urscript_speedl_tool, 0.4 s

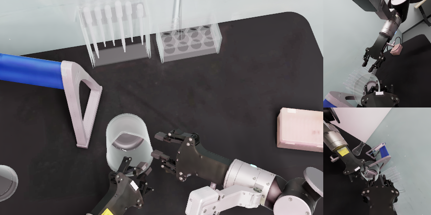R 1 767 267, -87 21 45, 19 -70 69, 31. L -36 831 242, 58 18 80, 50 70 -52, 7. Camera 1002, 0 91 41, 100 0 0

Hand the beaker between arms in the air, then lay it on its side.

speedl(in_tool([0.001, 0.000, 0.056, 0.00, 0.00, 0.00]), a=5) # right
rq_move(147) # right
speedl(in_tool([-0.001, 0.001, -0.001, 0.00, 0.00, 0.00]), a=5) # left
rq_move(255) # left
